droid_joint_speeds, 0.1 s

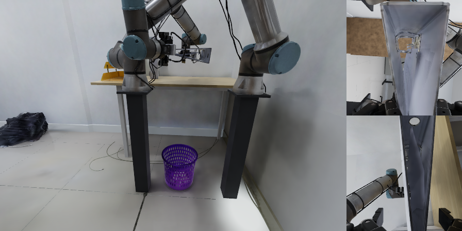R joints 192 -57 92 -30 -150 99, 14 116 207, 95 -31 5, 7 5 -100, 86. L joints 52 -52 80 -30 -125 -95, 296 44 210, -100 5 -2, -3 -8 100, 48. Camera -804 40 149, 94 6 -35, 7 -100 1

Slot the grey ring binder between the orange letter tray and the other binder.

[0.00, 0.00, 0.00, 0.01, 0.00, 0.00, 0.00, 0.15, -0.06, -0.14, 0.06, 0.01, -0.05, 0.90]
